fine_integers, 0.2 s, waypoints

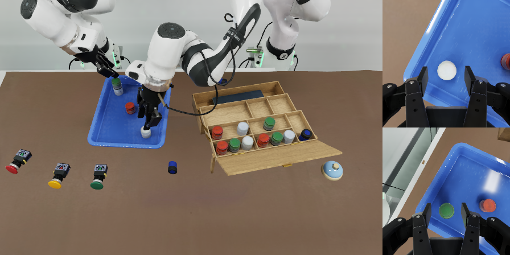R 256 -279 120, -21 46 -87, 91 41 0, 52. L 460 -158 83, 14 -31 -94, -91 -41 0, 53. Camera 1050 -25 873, -58 2 -81, 2 100 1
25640,-27874,11962,-14560,-22427,-3851,5244,45954,-15800,8261,24544,-15935,4307,5283

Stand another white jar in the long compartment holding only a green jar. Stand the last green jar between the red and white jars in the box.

25633,-27843,11947,-14559,-22433,-3857,5268,45875,-15849,8392,24526,-15938,4288,5274
